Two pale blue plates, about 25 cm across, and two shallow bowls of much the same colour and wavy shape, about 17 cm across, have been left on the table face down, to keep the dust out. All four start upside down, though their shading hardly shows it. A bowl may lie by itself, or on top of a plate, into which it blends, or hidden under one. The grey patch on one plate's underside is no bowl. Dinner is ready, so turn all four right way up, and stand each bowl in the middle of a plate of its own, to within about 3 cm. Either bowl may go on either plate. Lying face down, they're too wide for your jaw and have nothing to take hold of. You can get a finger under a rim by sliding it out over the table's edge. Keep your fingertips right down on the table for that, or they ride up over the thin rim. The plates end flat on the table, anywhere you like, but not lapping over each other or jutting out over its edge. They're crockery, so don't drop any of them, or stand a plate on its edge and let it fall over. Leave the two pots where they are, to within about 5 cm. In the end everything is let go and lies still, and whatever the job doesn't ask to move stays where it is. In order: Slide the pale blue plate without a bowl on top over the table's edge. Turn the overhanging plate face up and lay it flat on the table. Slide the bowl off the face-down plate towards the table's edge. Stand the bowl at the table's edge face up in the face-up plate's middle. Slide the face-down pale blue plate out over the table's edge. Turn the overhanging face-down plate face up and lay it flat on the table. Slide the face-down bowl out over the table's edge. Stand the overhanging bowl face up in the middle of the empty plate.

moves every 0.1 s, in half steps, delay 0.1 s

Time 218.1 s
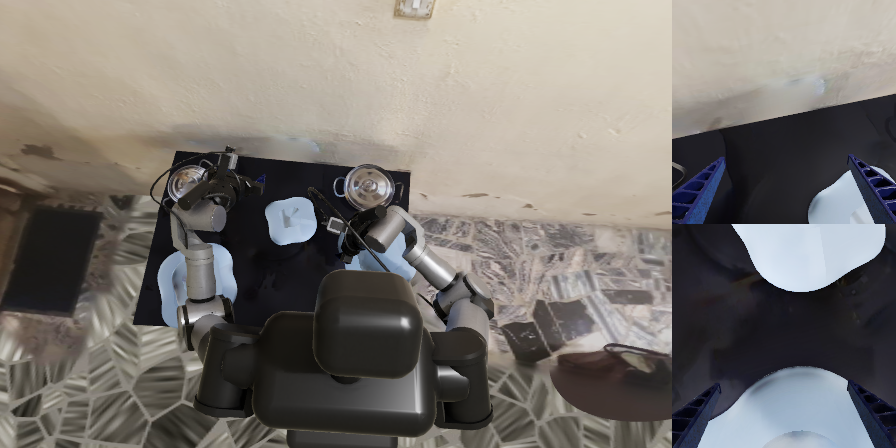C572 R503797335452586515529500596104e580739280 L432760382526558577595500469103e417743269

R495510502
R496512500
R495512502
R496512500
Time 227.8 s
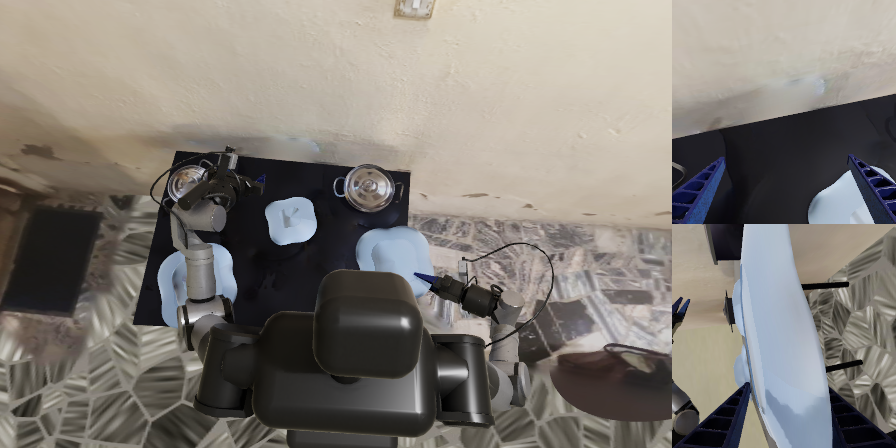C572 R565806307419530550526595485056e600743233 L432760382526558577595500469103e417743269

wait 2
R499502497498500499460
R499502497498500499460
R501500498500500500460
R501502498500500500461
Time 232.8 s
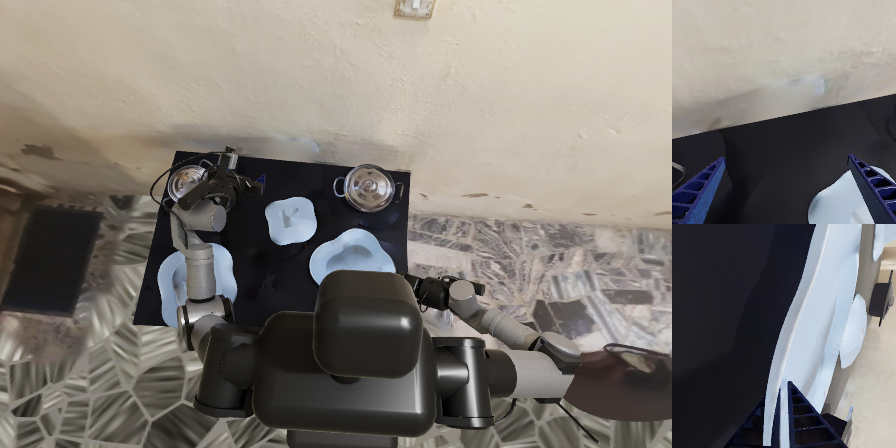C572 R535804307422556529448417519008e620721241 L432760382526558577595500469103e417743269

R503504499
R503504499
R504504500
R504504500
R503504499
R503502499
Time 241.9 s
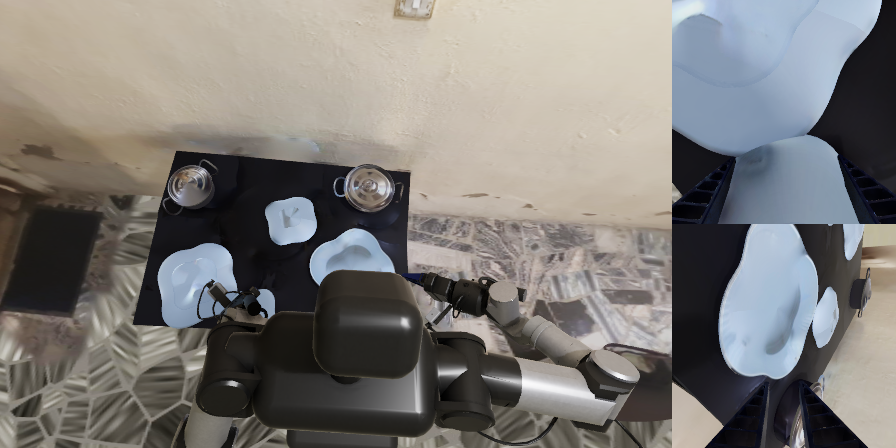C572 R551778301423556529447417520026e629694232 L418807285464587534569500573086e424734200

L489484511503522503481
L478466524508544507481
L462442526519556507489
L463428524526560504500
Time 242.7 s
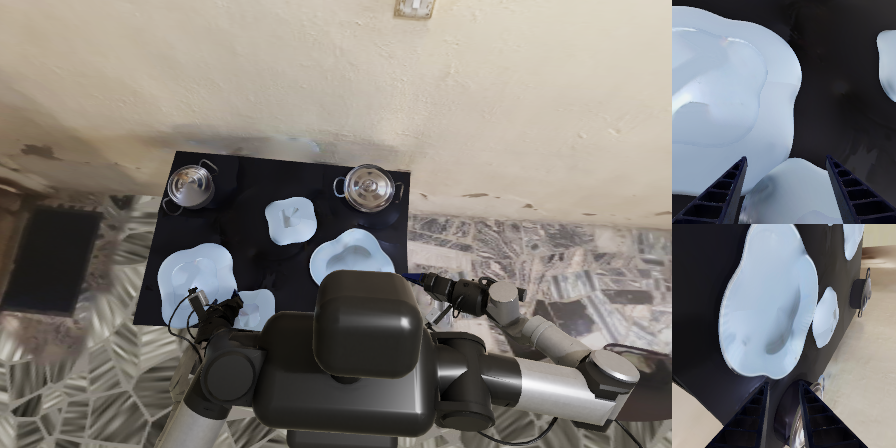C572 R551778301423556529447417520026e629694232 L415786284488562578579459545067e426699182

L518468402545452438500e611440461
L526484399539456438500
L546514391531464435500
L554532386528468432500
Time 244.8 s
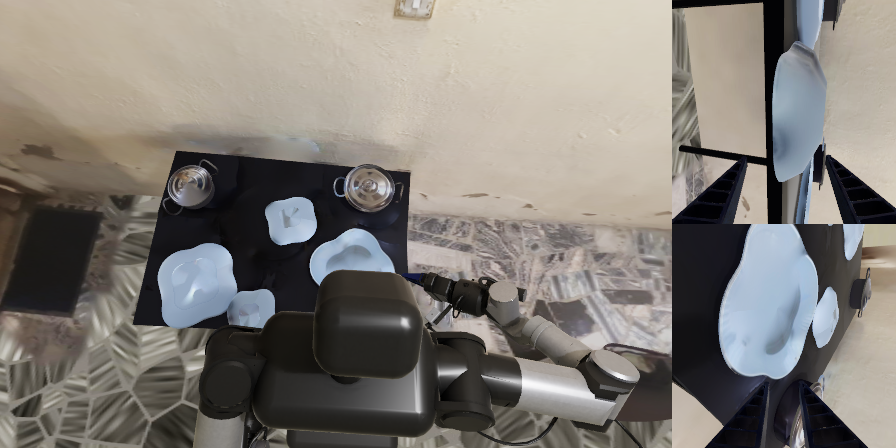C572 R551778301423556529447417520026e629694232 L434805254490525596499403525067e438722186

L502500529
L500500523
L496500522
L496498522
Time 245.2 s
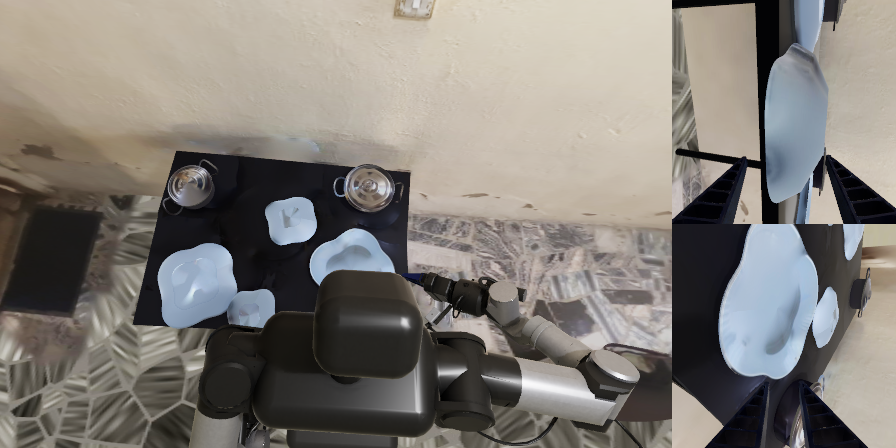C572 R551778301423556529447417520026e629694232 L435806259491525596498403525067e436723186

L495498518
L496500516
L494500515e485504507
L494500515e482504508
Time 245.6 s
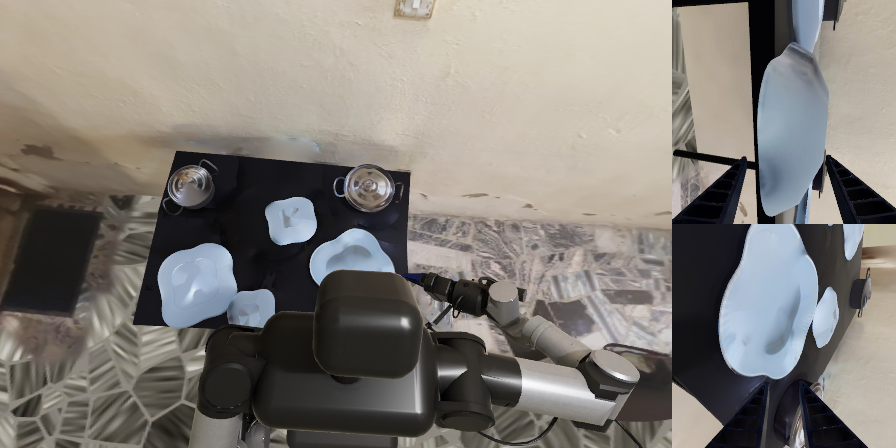C572 R551778301423556529447417520026e629694232 L434806261490525596499403525067e436723187

L501500513
L502500507
L499498502
hold
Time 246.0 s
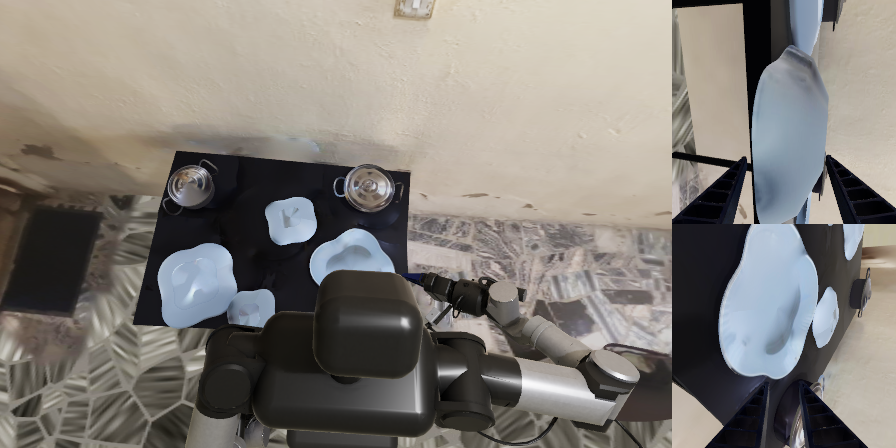C572 R551778301423556529447417520026e629694232 L434806263491525597499403525067e434723187

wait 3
L500500500501500498460
L500500500501500498460
L501506498498500499460
L501508498498500499460
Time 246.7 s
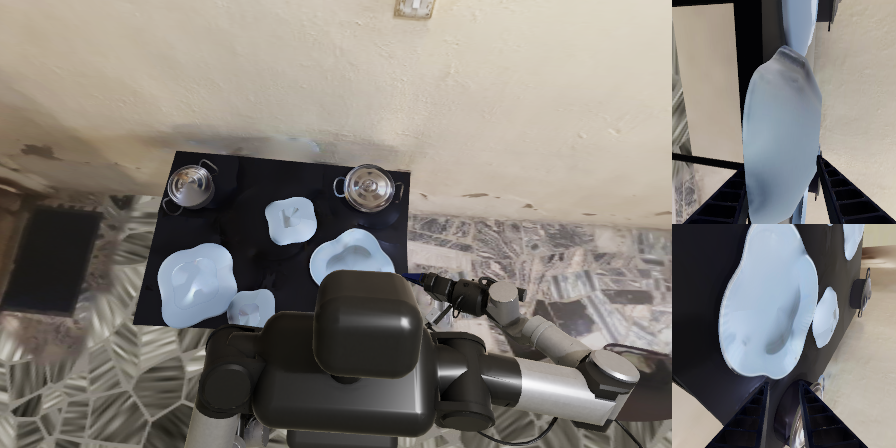C572 R551778301423556529447417520026e629694232 L434805264491523597498403523052e434723187

L501508498498500499460
L501508498498500499460
L500486504
L498466512502500501490
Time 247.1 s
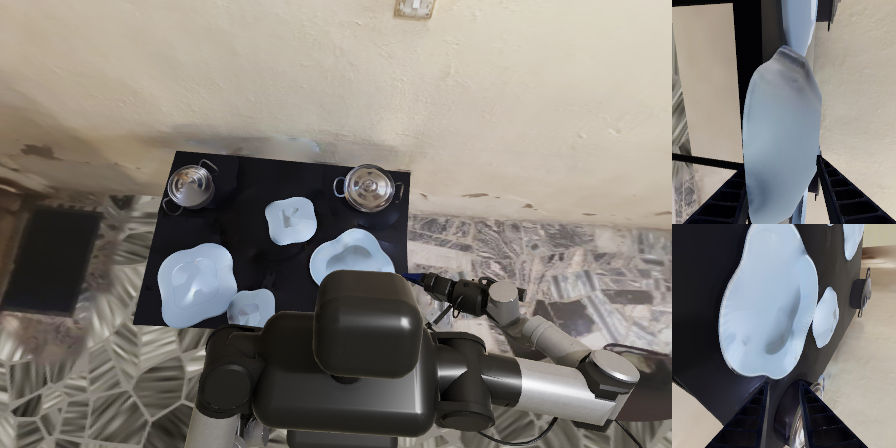C572 R551778301423556529447417520026e629694232 L434804264491524597498403524052e433722187

L496438522507500503490
L493420534512500502460
L492416538512502507463
L489414541515502512471
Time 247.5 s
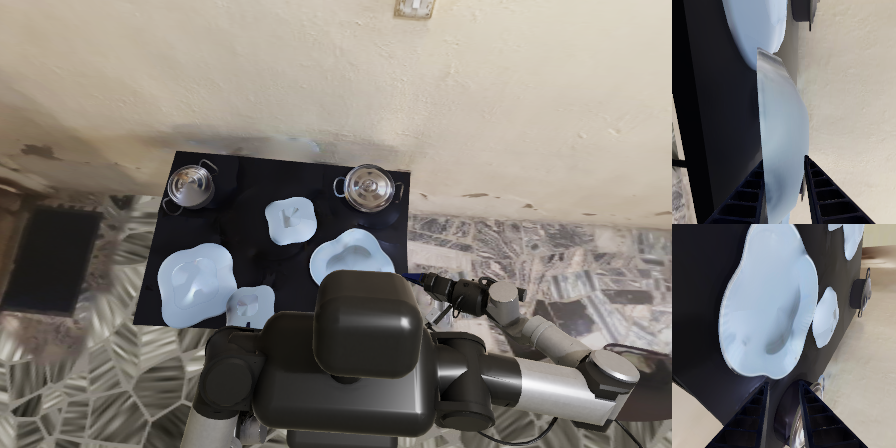C572 R551778301423556529447417520026e629694232 L433790270491517598501401517024e432715184

L500500500500500500477
L500500500500500500484
L501496503499500504485
L499492502499500502484
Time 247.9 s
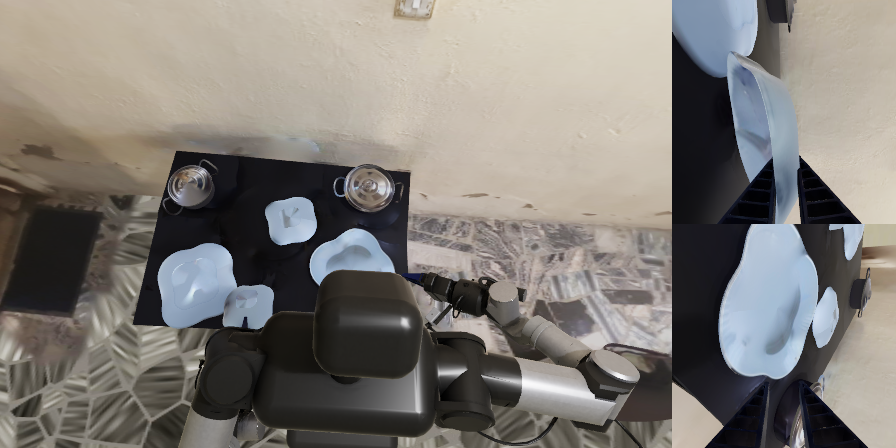C572 R551778301423556529447417520026e629694232 L433785272491513599503401513016e432713183

L499502497498500499485
L499502497500500500485
L498502499500500500485
L498504499
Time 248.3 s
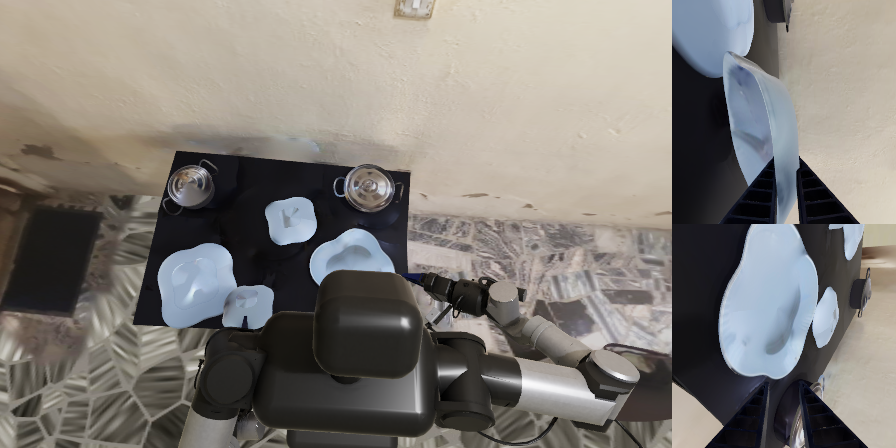C572 R551778301423556529447417520026e629694232 L433784272491513599503401514016e431712182

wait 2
L496486509500502504490
L495470519503504510490
L495448530508508514490
L494436538511508517487
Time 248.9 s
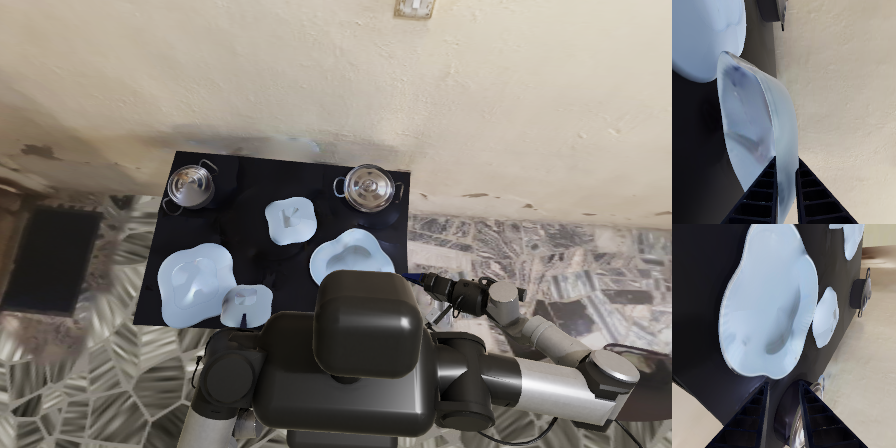C572 R551778301423556529447417520026e629694232 L432780276493511599509401512013e429710182

L512440552509526533489
L535448560506544547492
L544454564509552549492
L549462562512554547492
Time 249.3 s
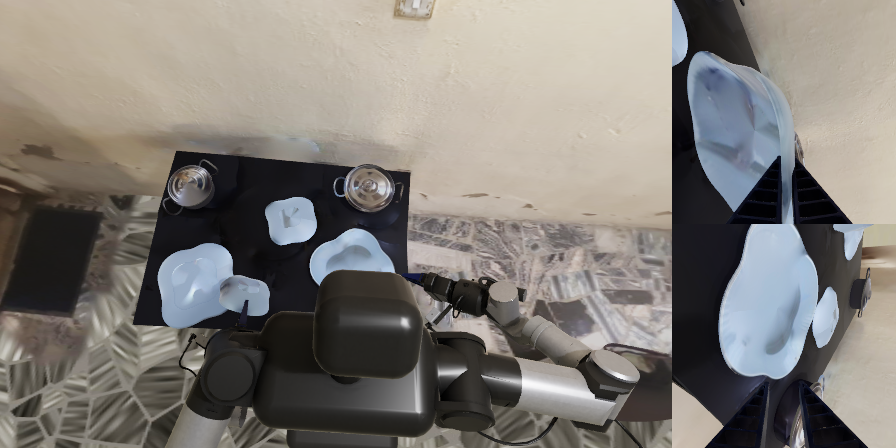C572 R551778301423556529447417520026e629694232 L437771286518510598539408502009e419706186

L549470557514554548492
L549472555517554545492
L551476552521554545492
L553478550524556543492
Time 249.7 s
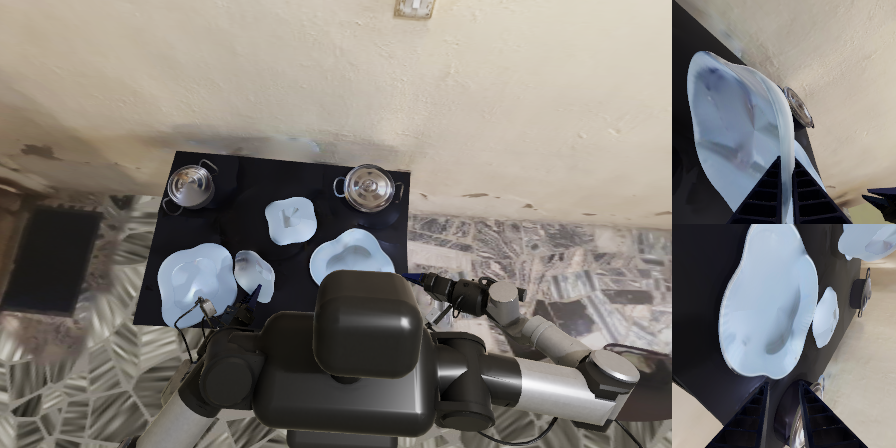C572 R551778301423556529447417520026e629694232 L447767297550513585564428473009e404704197

L553482546527554542492
L553484542530552544492
L552488537533552543492
L553490535534552541492e451492601
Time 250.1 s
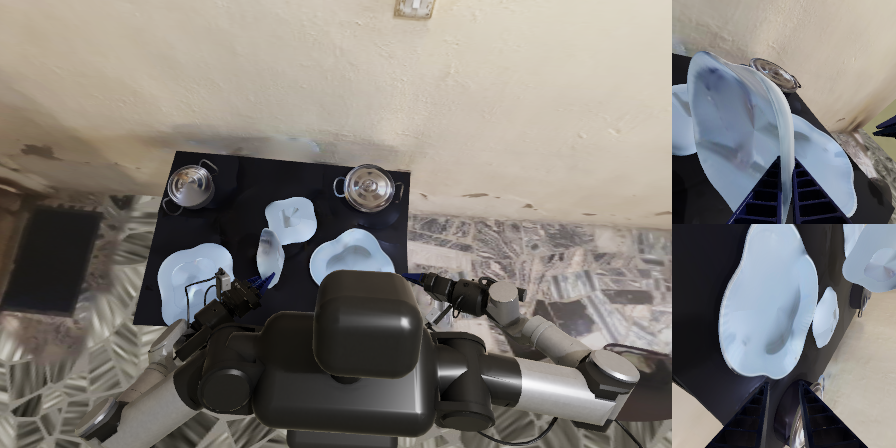C572 R551778301423556529447417520026e629694232 L457766305574519564565459437009e391704214

L551496528537550538492
L551500524539550538492
L550504521540548537492
L550506519542548535492
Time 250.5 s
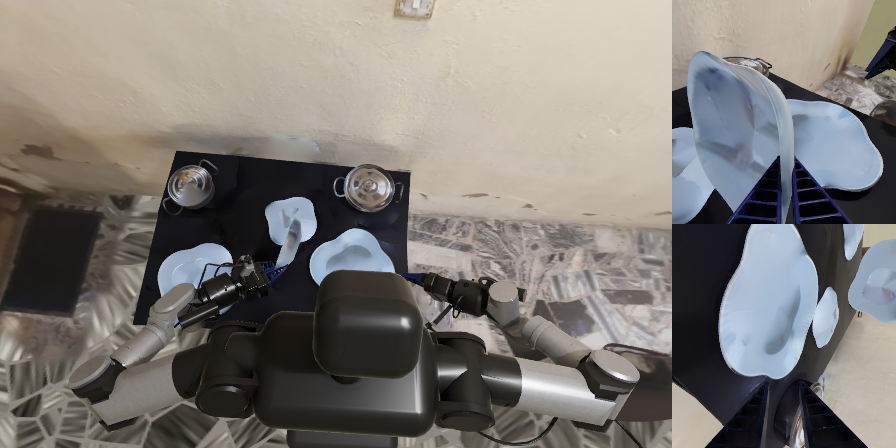C572 R551778301423556529447417520026e629694232 L467766310586529542545496411009e384704233

L550510515545548534492
L548510514545548532492
L546512509544548530492
L546514509545548528492
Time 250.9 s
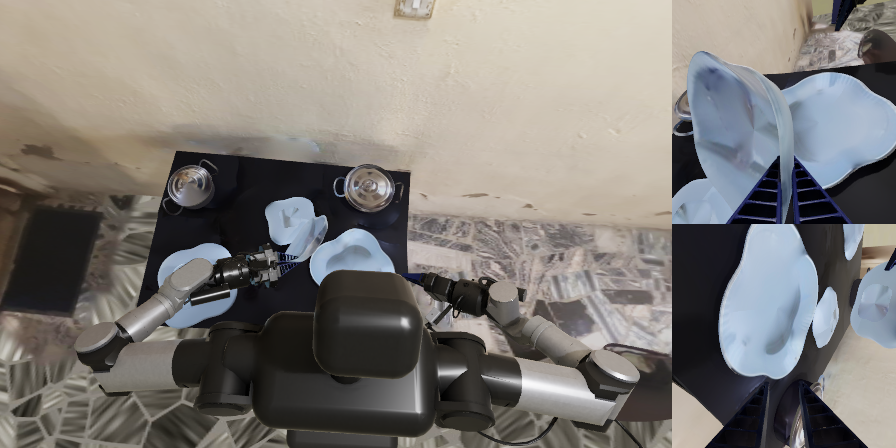C572 R551778301423556529447417520026e629694232 L477770313589541523509534406009e383704249

L545518506546550526492
L545518505548550527492
L546520503546550524492e520506572
L547520501545552522492e525510569
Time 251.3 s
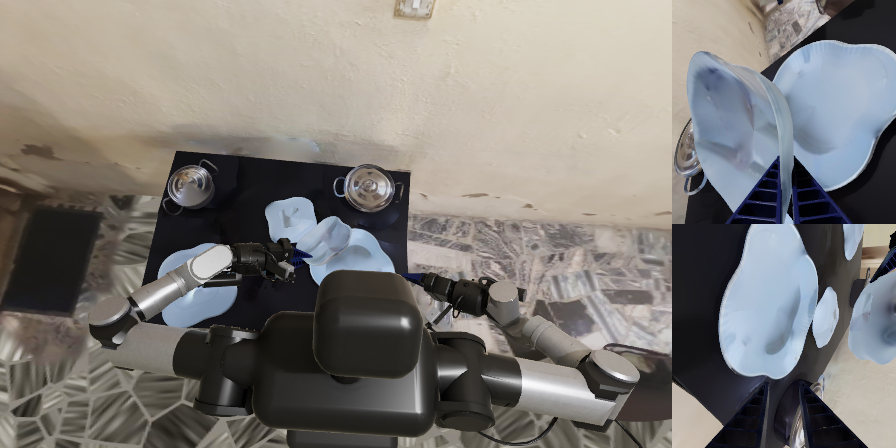C572 R551778301423556529447417520026e629694232 L486775314584555506464563432009e387707265

L542526501545554522492
L542528503543554521492
L540534502542556518492
L540538502543556516492
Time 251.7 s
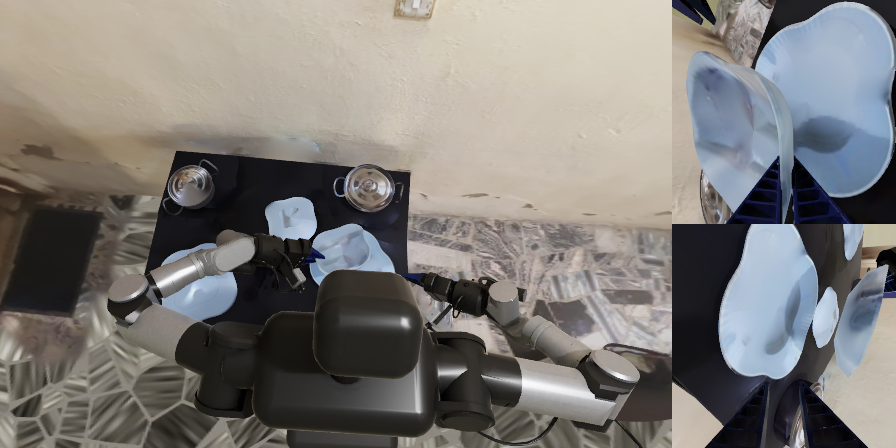C572 R551778301423556529447417520026e629694232 L495782315575566495435572476009e394712276

L532558501539552517492
L527572502537550516492
L513562499522530510492
L503546499509514505492
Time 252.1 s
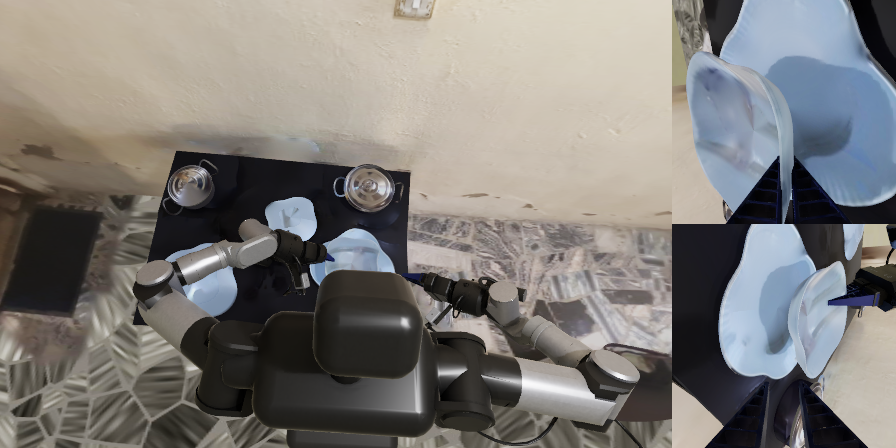C572 R551778301423556529447417520026e629694232 L499793315567574490427567509009e400718282

L498526499503506503492
L500508496
hold
hold
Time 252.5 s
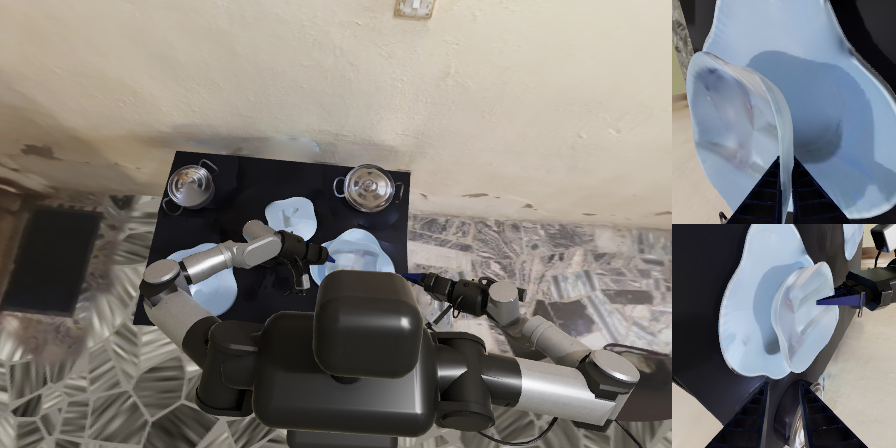C572 R551778301423556529447417520026e629694232 L499796315566575490426566512009e402720283

hold
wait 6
L500506500
L502512501
L502512501
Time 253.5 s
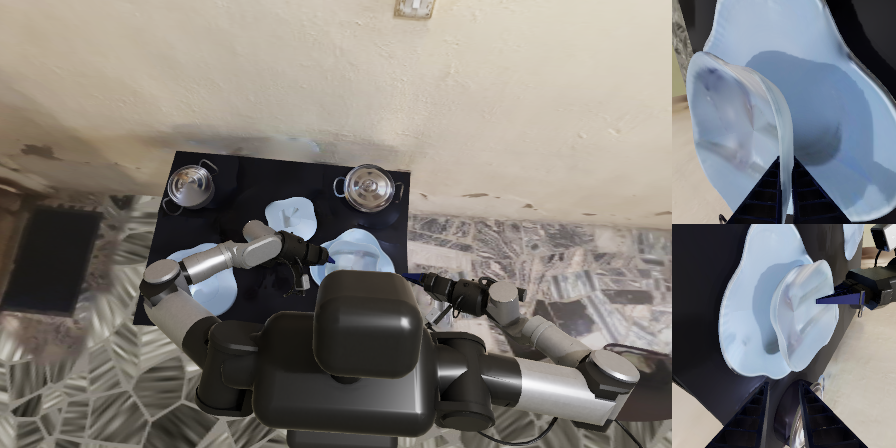C572 R551778301423556529447417520026e629694232 L499797315565575489426566512009e402720283

L502512501
L500514500
L501512498
L501512498
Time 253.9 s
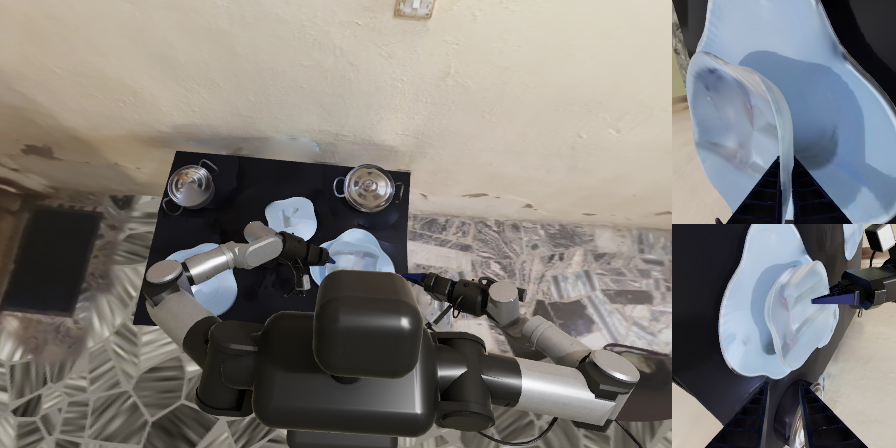C572 R551778301423556529447417520026e629694232 L499799315565575489426566512009e403721283

L502514501
L500514500
L500514500
L501514498
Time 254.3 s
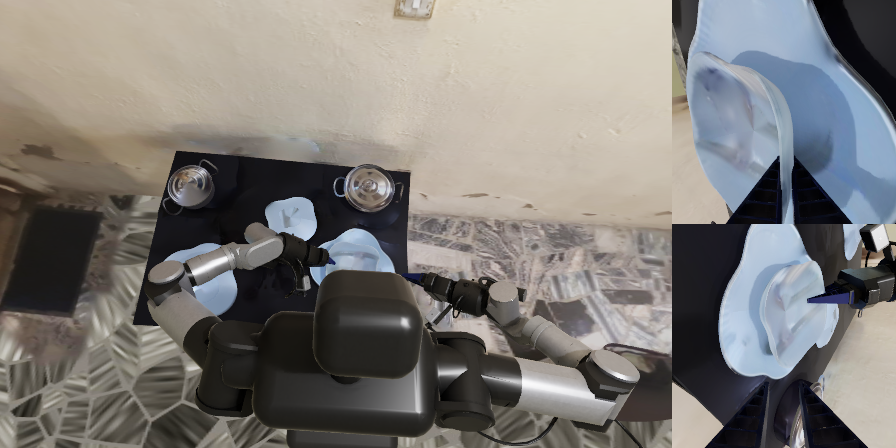C572 R551778301423556529447417520026e629694232 L499802315565575489426566512009e404723283

L503512499
L502512501
L500514500
L498514499
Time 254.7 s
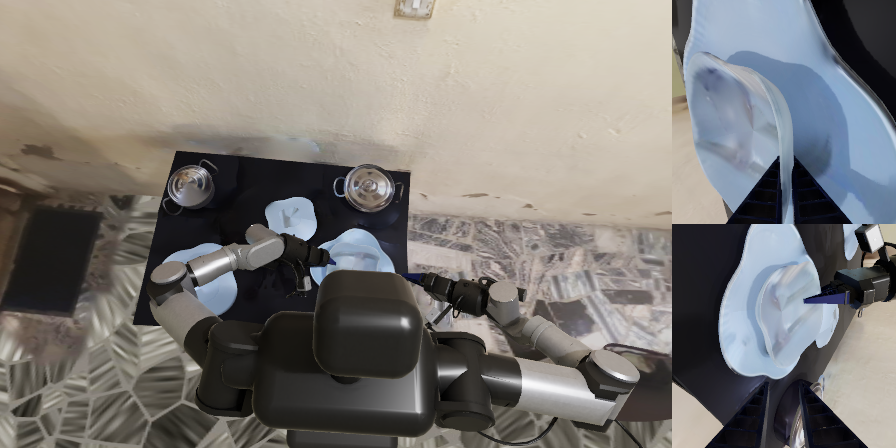C572 R551778301423556529447417520026e629694232 L500803315566574490427567512009e405723283

L500500500
L500500500
hold
hold
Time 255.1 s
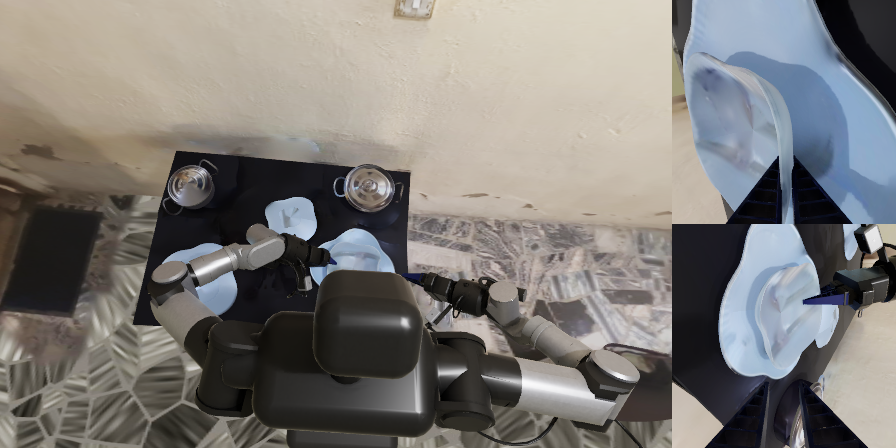C572 R551778301423556529447417520026e629694232 L500803315566575490426566512009e405724283

hold
L498502499501500498522
L498502499501500498522
L500502500500500500517
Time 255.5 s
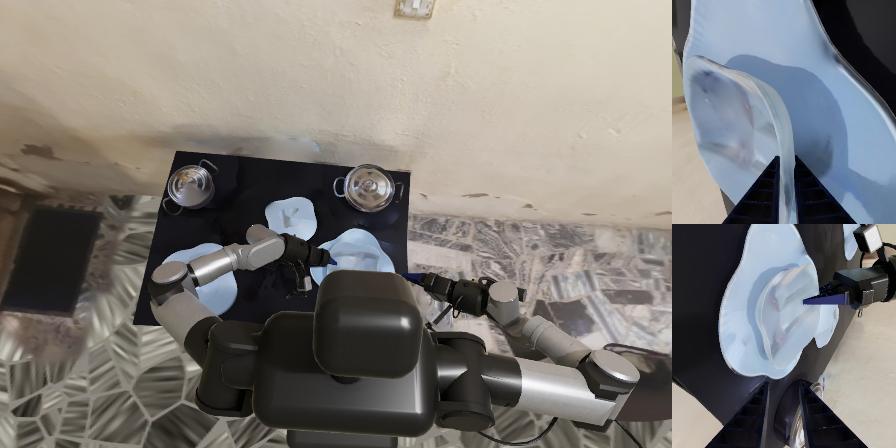C572 R551778301423556529447417520026e629694232 L500803315566575489426567512029e405724283

hold
hold
hold
hold
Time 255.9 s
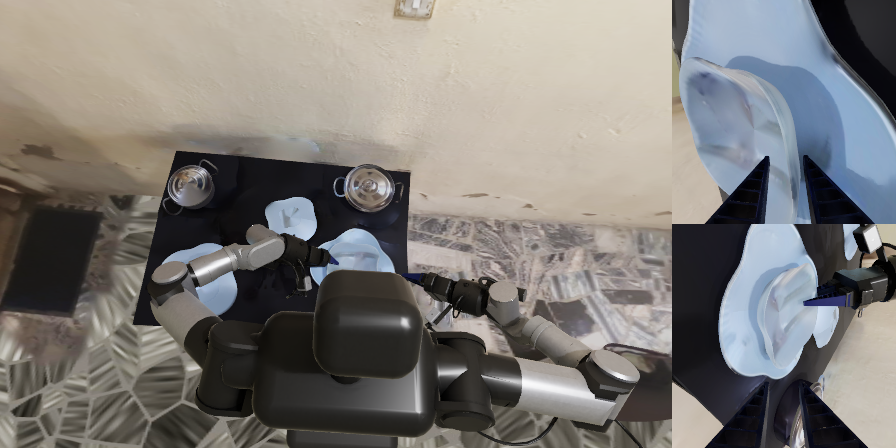C572 R551778301423556529447417520026e629694232 L500803315566575490426567513030e404723283

L491490501
L481478504
L470468506
L468462505
L466454506
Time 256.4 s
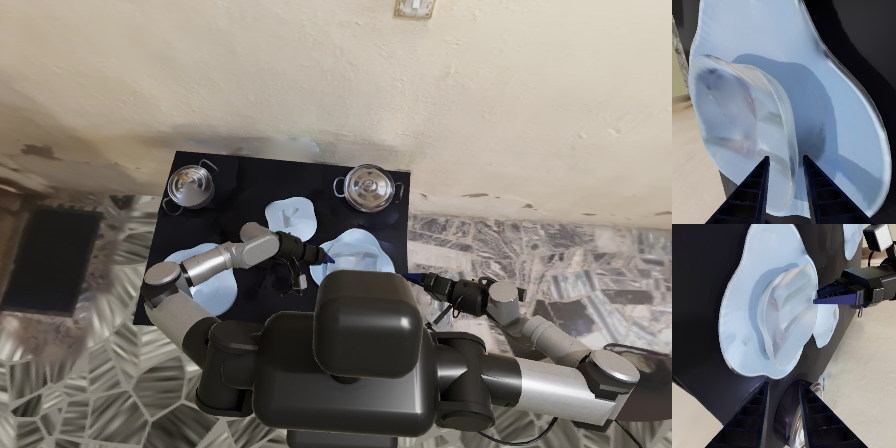C572 R551778301423556529447417520026e629694232 L495798316566575489426567512030e401719282

L468448505
L473444504
L477442504
L488464504
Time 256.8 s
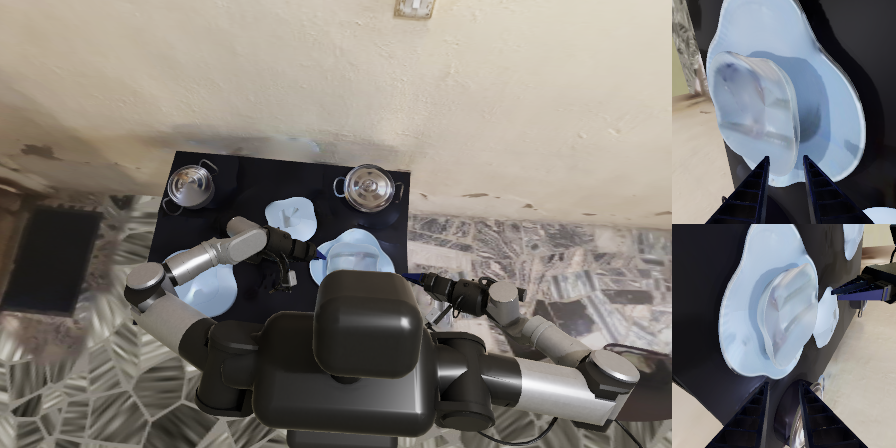C572 R551778301423556529447417520026e629694232 L489787316566575489426567512030e396713280

L497486503
hold
hold
hold
L464494499493478497540
